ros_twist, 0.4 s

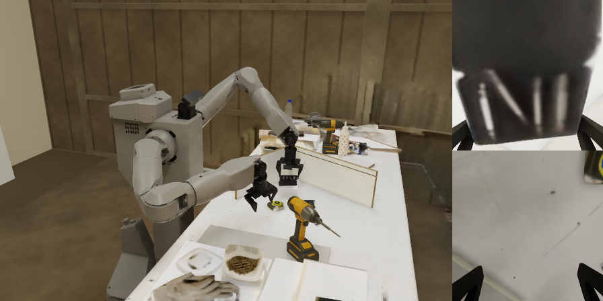R 504 -154 115, 8 29 -95, 63 72 28, 86. L 552 245 86, 0 1 -100, -100 -6 0, 89. Base. Camera 828 -1655 920, -29 89 -34, 95 31 0

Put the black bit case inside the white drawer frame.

right_twist: {linear: {x: 0.000, y: 0.000, z: 0.000}, angular: {x: 0.00, y: 0.00, z: 0.00}}
right_gripper: {position: 0.087}
left_twist: {linear: {x: -0.010, y: -0.002, z: -0.109}, angular: {x: -0.01, y: 0.02, z: 0.02}}
left_gripper: {position: 0.075}
cmd_vel: {linear: {x: 0.000, y: 0.000}, angular: {z: 0.000}}
